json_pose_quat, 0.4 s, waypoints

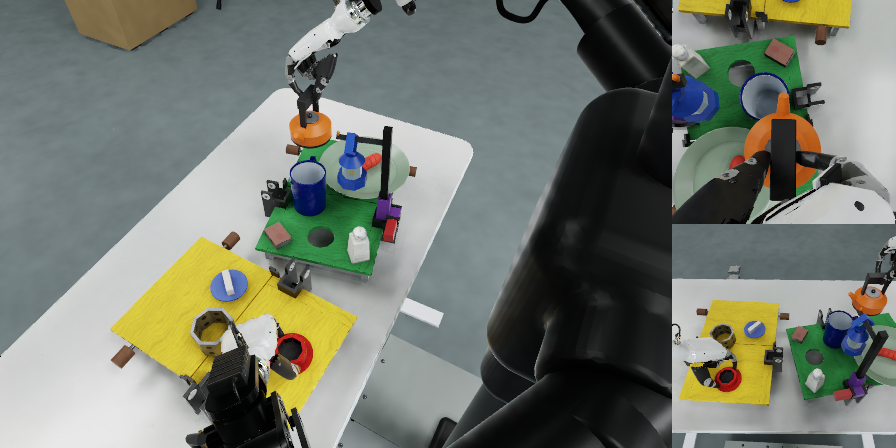R 514 -177 220, -5 42 -91, 99 11 0, 18, tips -17 122 198, -18 160 214, -29 117 165, -49 121 160, -70 124 156. L 331 182 25, -27 -42 -87, 84 -55 0, 51, tips 19 95 206, 20 175 208, 30 114 157, 51 119 153, 72 124 149. Camera 112 398 697, 33 -55 -77, -86 -51 0
{"right": {"position": [0.514, -0.177, 0.220], "rotation": [0.162, -0.651, -0.727, -0.145], "gripper": 0.018, "thumb": [-0.017, 0.122, 0.198], "index": [-0.018, 0.160, 0.214], "middle": [-0.029, 0.117, 0.165], "ring": [-0.049, 0.121, 0.160], "little": [-0.070, 0.124, 0.156]}, "left": {"position": [0.331, 0.182, 0.025], "rotation": [0.125, 0.849, 0.460, -0.227], "gripper": 0.051, "thumb": [0.019, 0.095, 0.206], "index": [0.020, 0.175, 0.208], "middle": [0.030, 0.114, 0.157], "ring": [0.051, 0.119, 0.153], "little": [0.072, 0.124, 0.149]}}

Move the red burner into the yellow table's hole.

{"right": {"gripper": 0.000, "index": [-0.018, 0.159, 0.214]}, "left": {"position": [0.330, 0.183, 0.024], "rotation": [0.122, 0.848, 0.460, -0.231], "gripper": 0.068, "thumb": [0.018, 0.091, 0.206], "index": [0.019, 0.179, 0.207]}}
